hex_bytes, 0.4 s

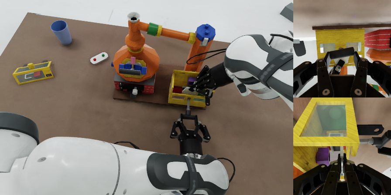R 184 631 367, -55 83 8, -14 1 -99, 6. L 167 677 263, 9 26 96, -99 -4 11, 54. Camera 763, 1 89 46, 100 -1 0

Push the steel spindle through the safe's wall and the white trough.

800800800800800800FF27EF80083F800800800D81
